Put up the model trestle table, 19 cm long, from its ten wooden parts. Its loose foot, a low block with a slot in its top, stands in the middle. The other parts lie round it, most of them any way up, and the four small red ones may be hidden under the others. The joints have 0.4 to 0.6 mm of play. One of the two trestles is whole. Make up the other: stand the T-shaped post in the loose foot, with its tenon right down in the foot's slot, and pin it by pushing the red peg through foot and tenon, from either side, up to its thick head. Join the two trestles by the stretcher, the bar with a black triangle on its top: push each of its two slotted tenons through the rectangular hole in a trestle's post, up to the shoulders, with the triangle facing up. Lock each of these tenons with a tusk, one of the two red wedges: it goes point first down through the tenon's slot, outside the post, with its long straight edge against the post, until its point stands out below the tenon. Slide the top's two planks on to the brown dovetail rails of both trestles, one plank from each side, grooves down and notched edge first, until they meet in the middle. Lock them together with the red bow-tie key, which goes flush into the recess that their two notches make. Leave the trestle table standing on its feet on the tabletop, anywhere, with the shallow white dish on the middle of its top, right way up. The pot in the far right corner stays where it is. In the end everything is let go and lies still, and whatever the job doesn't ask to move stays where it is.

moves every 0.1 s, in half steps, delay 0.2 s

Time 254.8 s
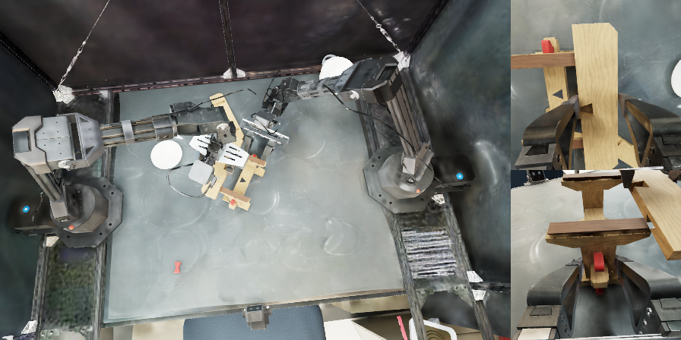C571 R497719325460532414409497542034 L474704317488597478407497537045

L500502498
L500504500
L503506496
L503508496
L505508497
L505508495
L507504495
L505504497
L506504497
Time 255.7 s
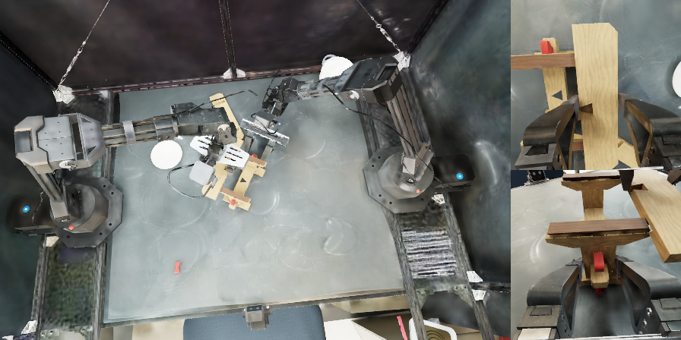C571 R497719325460532414409497541034 L474704317487597478407496537045

L507502495
L505502497
L505502495
L505502497
L505502497
L502502498
L500502502
hold
L498504502
L500502500
L500504498
hold
L500504498
L501502496
L501502496
L503504496
L503502496
L502502498
L504504503
L504504503
L506502501
L508504497
L513502494
L517504492
L524504489
L500500500500500500490
L500500500
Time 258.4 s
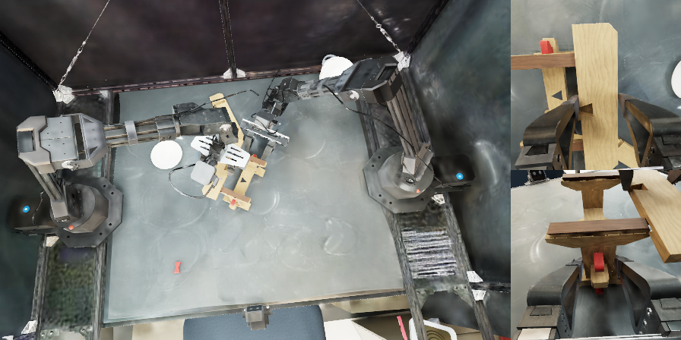C571 R497719325460532414409497541034 L475704317486596478407495537045

L500500498
hold
L498500500
L494498501
L489500505501500496490
L487498506
L483496508
L481492509
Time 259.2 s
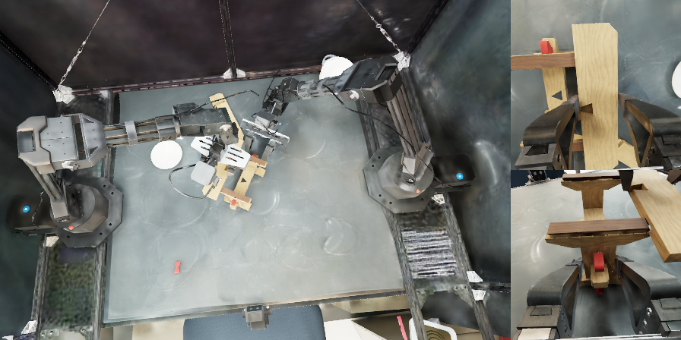C571 R497719325460532414409497541034 L475704316487597478407495537045

L485492508
L491492507
L495492503
L497492504
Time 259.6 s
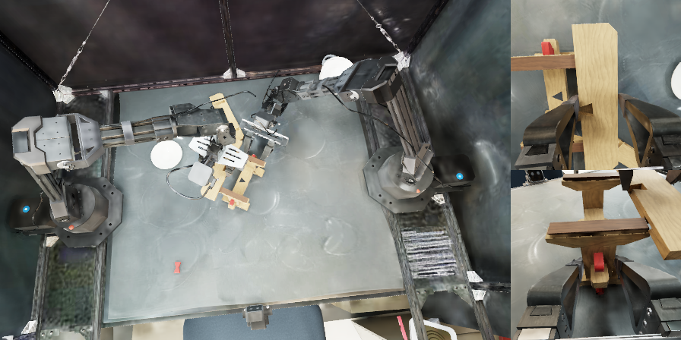C571 R496719325459532414409497542034 L474704316487597478407496537045

L495492505
L497492508
L497492508
L497492506
L497492506
L497492506
L499492506
L499492504
L499496506
L499496504
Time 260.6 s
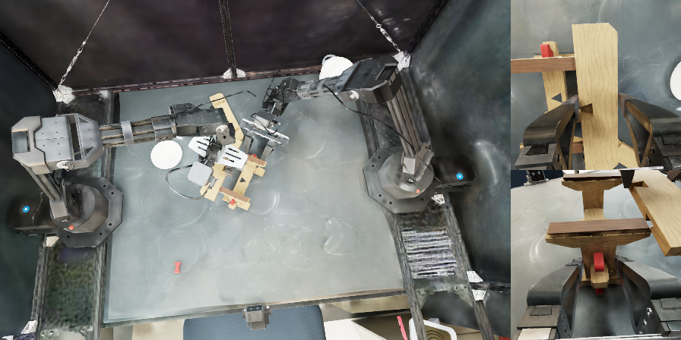C571 R497719325460532414409497542034 L473704316487597478407496537045

L499500504
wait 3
L501502504
L503502505500502498490
L503504505
L505504505
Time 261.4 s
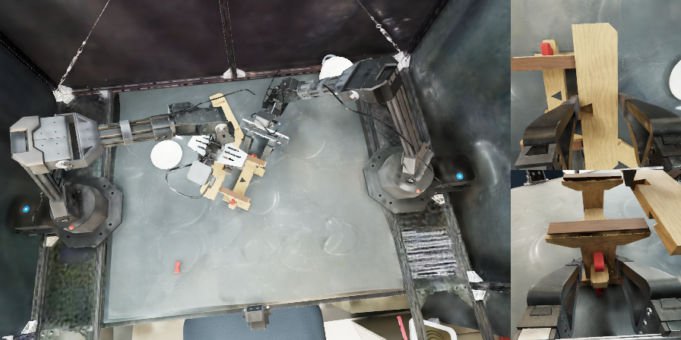C571 R497719325460532414409497542034 L473703317488597478407496537045

L504504503
L502506502
L500506502
L498508500
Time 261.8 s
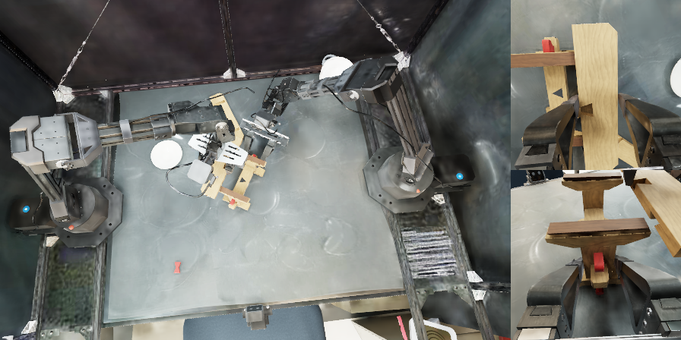C571 R497719325460532414409497542034 L474703317489597478407497537045

L500506498
L500506500
L498508498
L500506500
L500506500
L500506498
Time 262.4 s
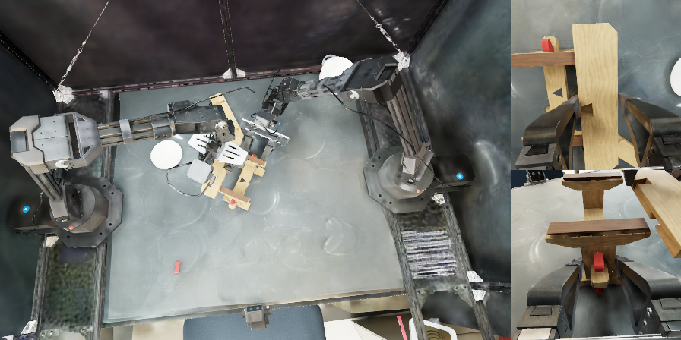C571 R497719325460532414409497542034 L474703317489597478407497538045

hold
hold
hold
hold
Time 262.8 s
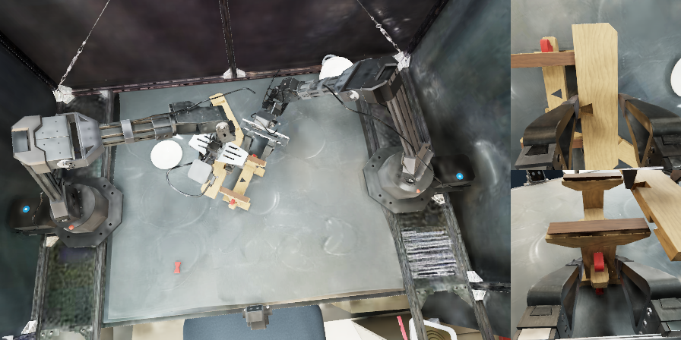C571 R497719325460532414409497542034 L474704317488597478407497538045

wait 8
L500500498
L503500494
L503502494
L503502490
L501502492
L501500492
L501500492
L501500492
L501500492
L501500492
L501498494
L499500494
L501498494
hold
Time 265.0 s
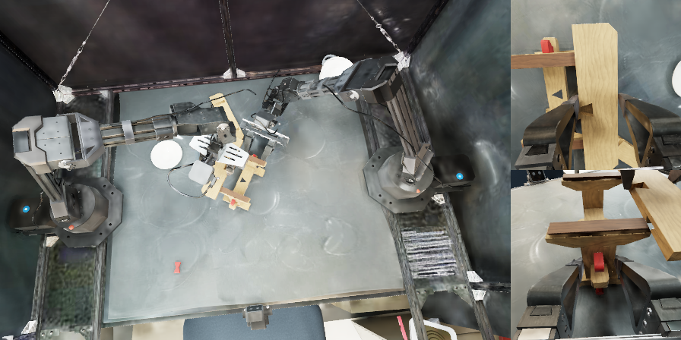C571 R497719325460532414409497542034 L474704317488597478407497537045

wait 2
L500502498
hold
L503504496
L505506497
L507506495
L506506497
L506506497
L505506497
L506504497
L506504499
L506504499
L506504499
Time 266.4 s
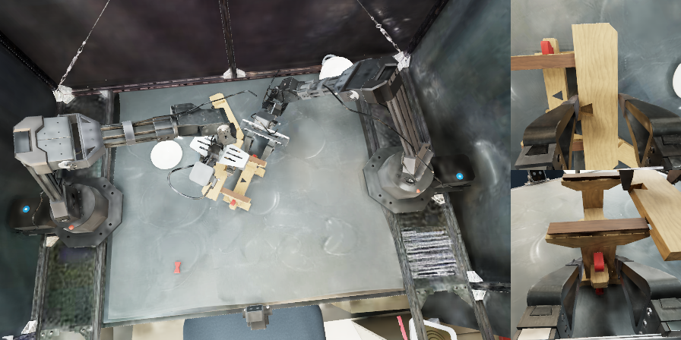C571 R497719325460532414409497541034 L474704316488597478407496537045

L504502499
L504502499
L502502500
L498502500
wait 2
L500502502
hold
L502502502
hold
L504502503
L504502503
L504502501
L504502501
L504502499
L503502496
L503502496
L505502495
L509502493
L513502494
L517502492
L524502489
L500500500500500500490
L500500500
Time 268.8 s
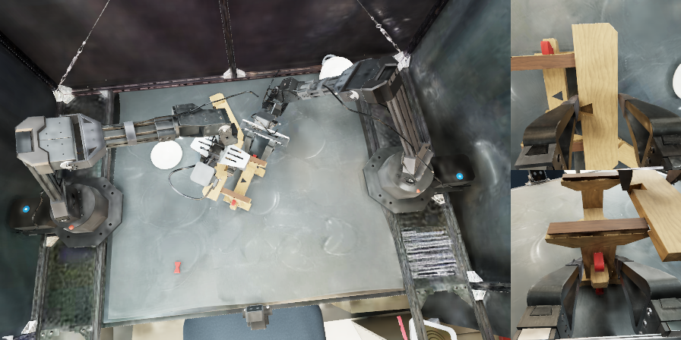C571 R497719325460532414409497541034 L475704316487597478407495537045

L500500500
L498498500
L496496499
L496496501
L494498503
L491496505
L487496506
L483496508498500498490
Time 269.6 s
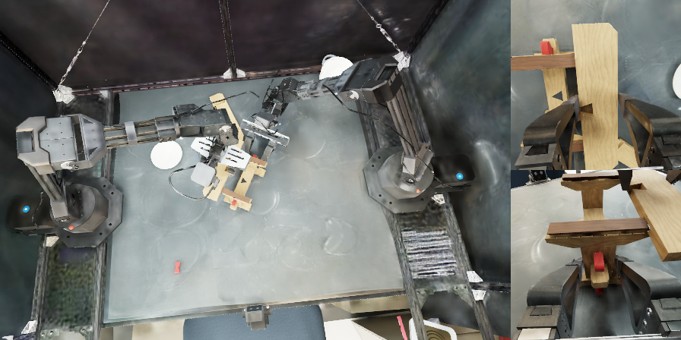C571 R497719325461532414409497541034 L475704316487597478407495536045

L480494511
L480490513
R504500501 L484490512
R506500501 L486490510
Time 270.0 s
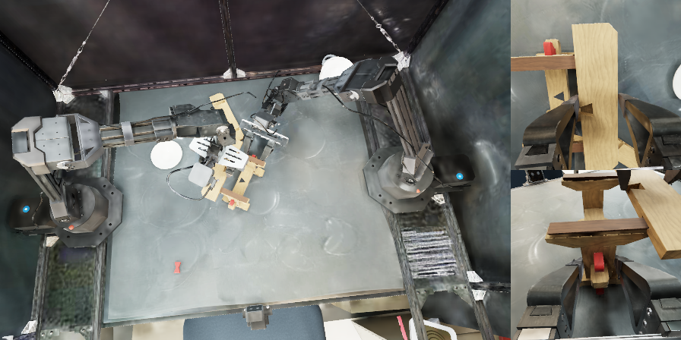C571 R496719325459532414409497542034 L474704316488597478407497537045

R506500499 L491490507
R506500499 L493490505
R504500501 L493490507
R504502501 L493490507
L491492507
L491490507
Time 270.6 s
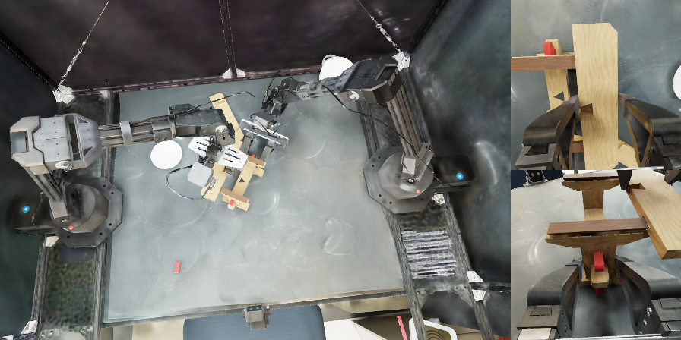C571 R496719325459532414409497542034 L474704316489597478407497537045

L491492507
L493492507
L495490507
L493492507
L495492507
L495494503
L497498504
L497498506500502500490
L499496506
L497498508
L499498508500504500490
L499498510
L499500510
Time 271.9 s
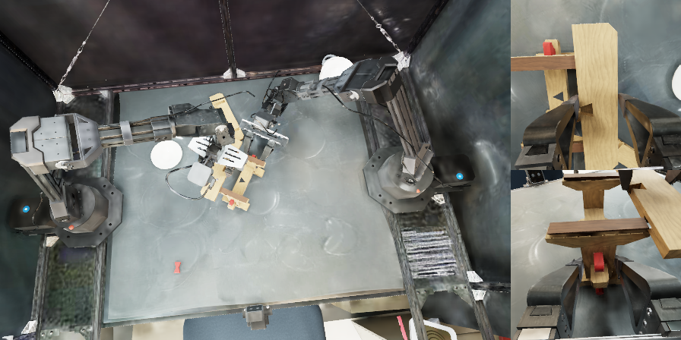C571 R496719325459531414409497542034 L474704316488597478407497537045

L499500510
L502502512
R499500496 L504502513
R499500496 L504502513
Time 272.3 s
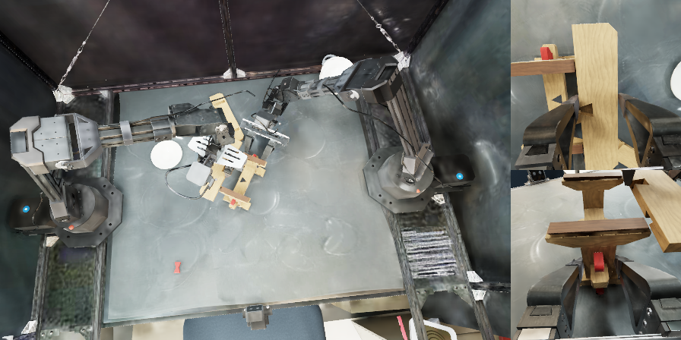C571 R497720325460532414409497541034 L473704316487597477408497539045

R496500497 L503504510
R496498497 L499504510
R499500496 L501502508
R498500498 L499502506
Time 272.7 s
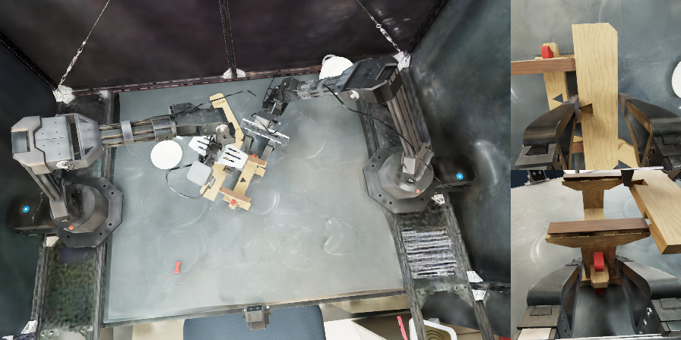C571 R497720325460532414409497541034 L474704316487597478408497539045

L499502504
hold
hold
hold
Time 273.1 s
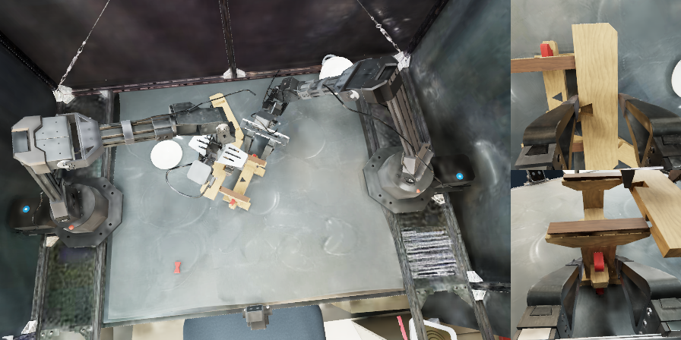C571 R497720325460532414409497542034 L474704317487597478408497539045

L498500502
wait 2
L502502500500500498490
L502502498
L503502494
L503502492
L505504493
L507504493
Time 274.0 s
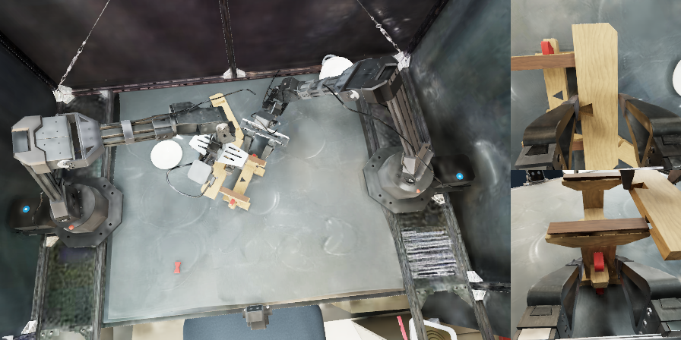C571 R497720325459532414409497542034 L474704317488597478408498539045

L505504493
L505500493
L505502493
L505502493
L505500493
L505500493
L505502493
L505500493
L505500495
L505500493
L500500500
L500500500
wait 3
L503500496
L505498495
L505502495498498500490
L503502492
L505500493
L505500495
L503500494
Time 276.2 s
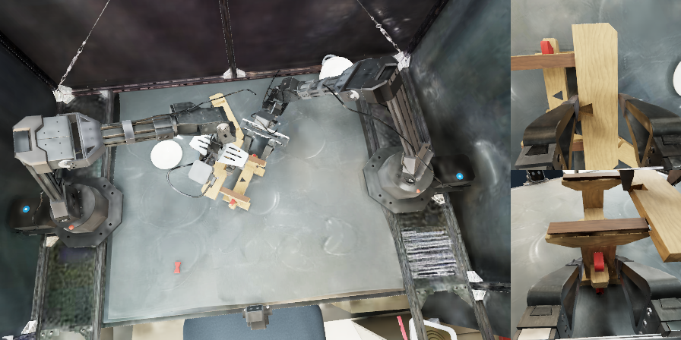C571 R497720325460532414409497542034 L474704317488597478408498538045

L501502492
L503500492
L501502490
L501500492
L503500490
L502502488
L502502488
L501502490
L502502488
L502500488
L502502488
L502500488
L502500488
L502500488
L502502488
L502502488
L502500488
L502500488
L502502488
L500502488
L502500488
L500500488
L498500486
L498500486
L498498486
L496498485
L496498485
L496498485
L496498485
L498500488
L497498492
R501500504 L497498495
hold
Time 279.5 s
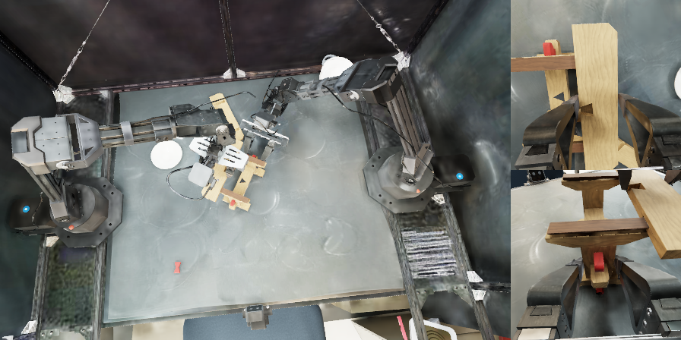C571 R497719325460532414409497541034 L474704315489597477407498537045

hold
hold
R501498504
hold
R501498504
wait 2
L502500498
L504500499
hold
L504502499
L504502499
L506502497
L510502497
L513502496
L515502496
L515502496
L517502494
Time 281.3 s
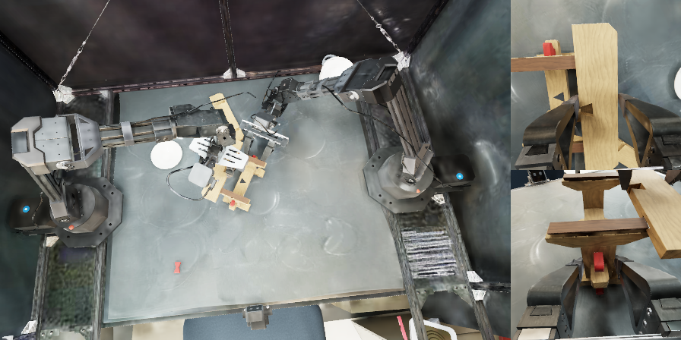C571 R497719324460532414409497541034 L474704315488597477407498537045

L517504494
L519502495
R497500504 L519504493
L517504492
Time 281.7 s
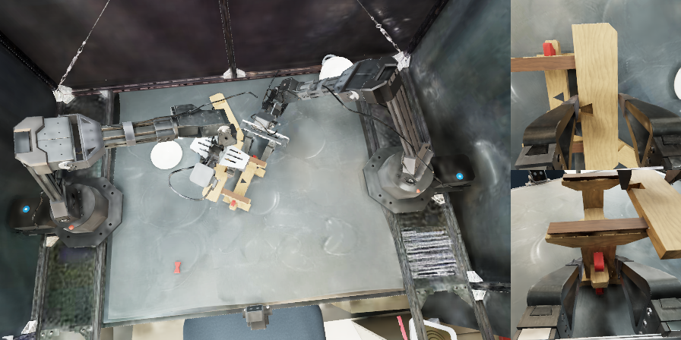C571 R497719324460532414409497541034 L475704315488597477407497537045

L517502494
R497500504 L517502492
L515504492
L511504495
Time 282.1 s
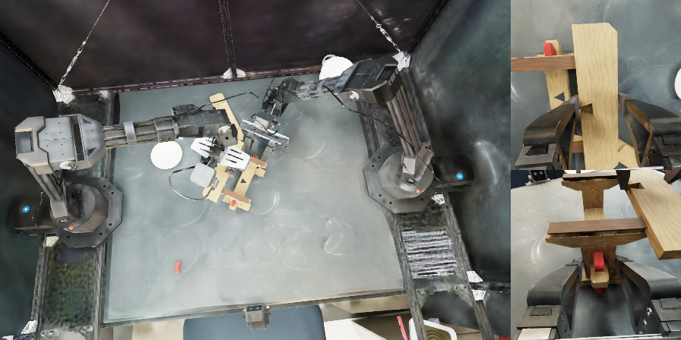C571 R497719324460532414409497541034 L475704315488597477407497537045

L511502495
L508502497
L505502497
L503502496
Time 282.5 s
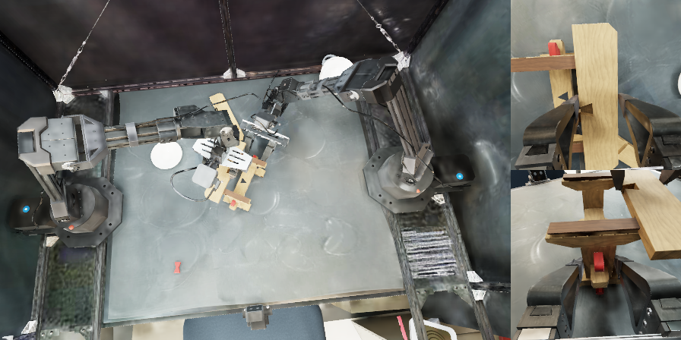C571 R497720324460532414409497541034 L476704315488597477407497537045

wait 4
L504502501
L510502501
L514502498
L514500498
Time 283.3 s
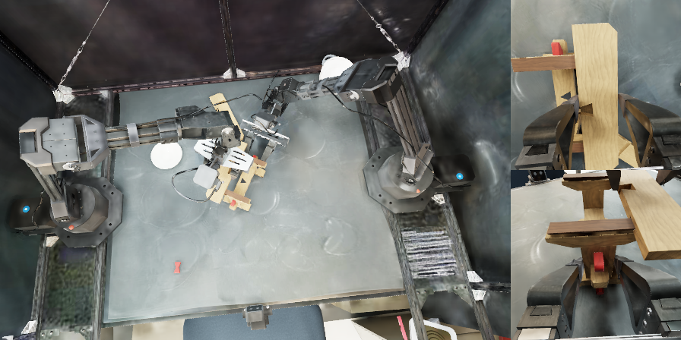C571 R497720324460532414409497541034 L478704314488597477407498537045

L508500501
L510500499
L510500499
L508500499
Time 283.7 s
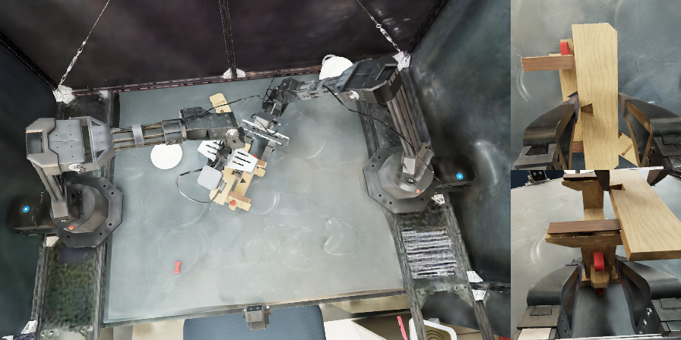C571 R497720325460532414409497541034 L480704313488597477407498538045

L510502499
L512500500
L510500499
L512500500
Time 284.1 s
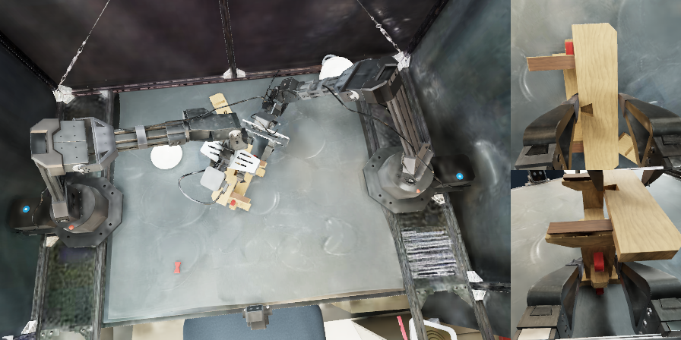C571 R497720325460532414409498541034 L482704313488597477407497538045

L514502500
L510500497
L512500500
L514502498
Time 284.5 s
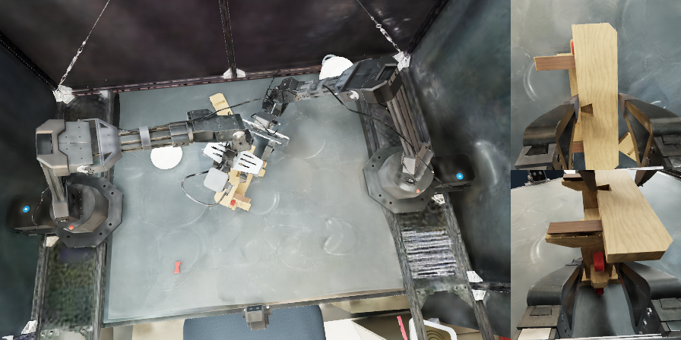C571 R497720325460532414409498541034 L483704312488597477407497538045

L512500500
L510502499
L500500500500500500490
R496500497
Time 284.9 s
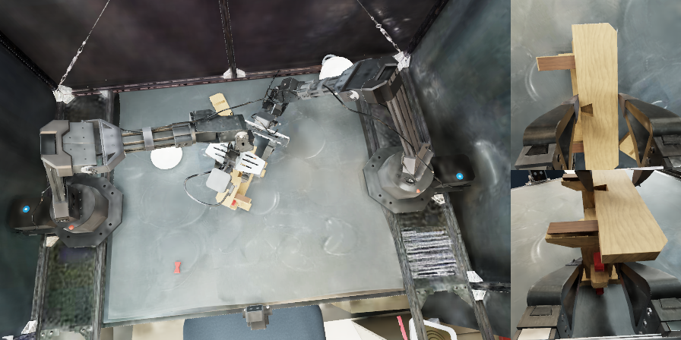C571 R497720325460532414409497541034 L484704312487596477407497537045

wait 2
R498500498
R498500500
R500502498500500500521 L500500500500500500518
R498500500500500500521 L500500500500500500518
R500502498500500500518 L500500500500500500516
R502500482 L495500520
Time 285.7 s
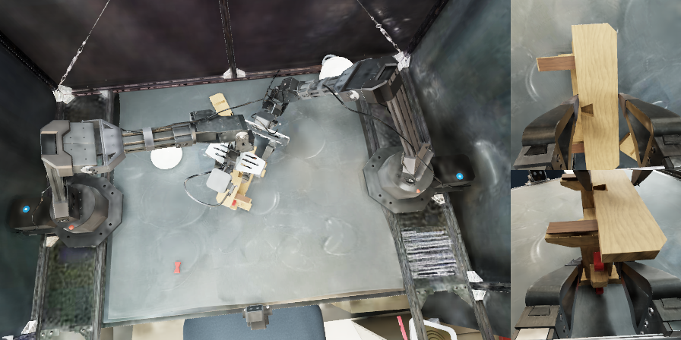C571 R497720326459532415409497542043 L485704310487596476408497538053

R500500470500492500500 L494500529504494501500
R500500472500492500500 L494500527502494500500
R503500480 L495498522
R506498499 L496492516
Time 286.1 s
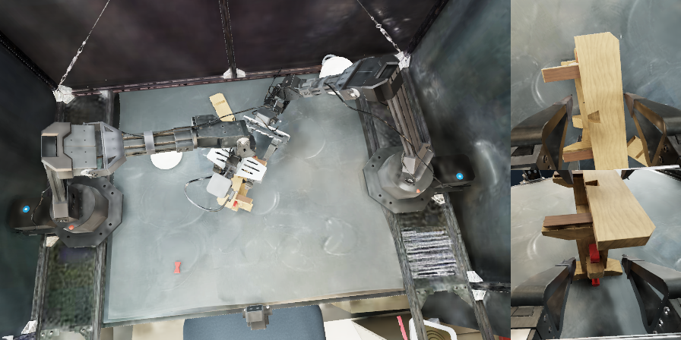C571 R497720327458532415410497543053 L485705309487596476408497539062

R511496512 L501484510
R516488530 L502466516502498500500
R522482547 L501448524502494498500
R535476551498506498500 L496440542500486498500
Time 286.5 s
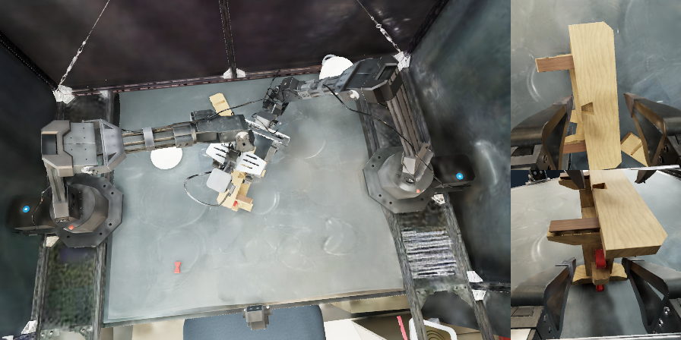C571 R498720326461532414409498541053 L485703312487596476407497538062

R542472546498510498500 L493432553501480496500
R545474537497508495500 L493432553503480494500
R555476526495512493500 L490434555503476494500
R566476517493514493500 L488436559503474494500
